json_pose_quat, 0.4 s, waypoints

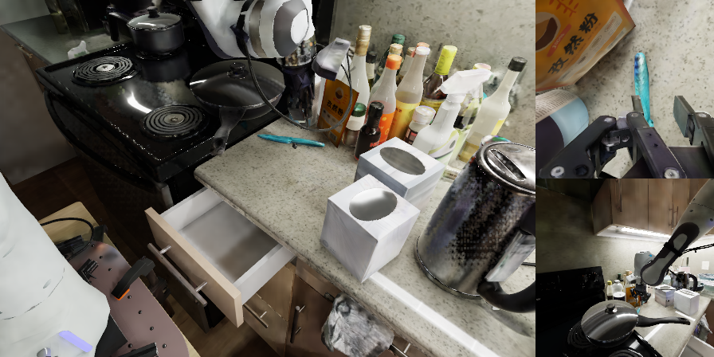R 636 30 88, 19 -11 -98, -90 -41 -13, 35. Camera 73 -393 534, 52 52 -68, 71 -71 0
{"arm": {"position": [0.636, 0.030, 0.088], "rotation": [0.007, -0.833, 0.543, -0.111], "gripper": 0.035}}

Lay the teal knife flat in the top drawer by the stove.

{"arm": {"position": [0.652, 0.027, 0.019], "rotation": [-0.021, -0.862, 0.491, -0.123]}}
